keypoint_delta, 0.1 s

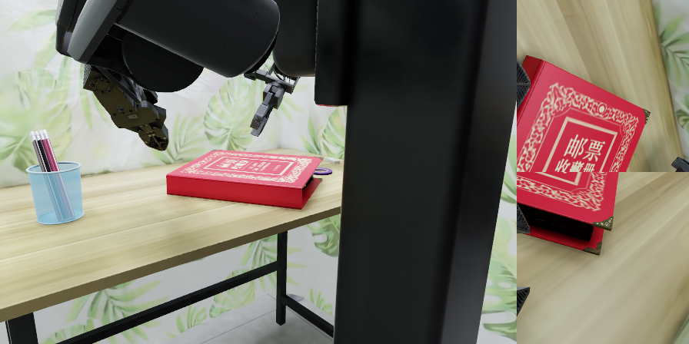R -10 161 1183, -44 75 -50, 1 56 83, 45. L -201 132 776, 13 63 76, 98 -21 0, 0. Camera 269, 0 24 97, 100 0 0

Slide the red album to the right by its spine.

R506517506485483499488486485 L514512494508504495508505495
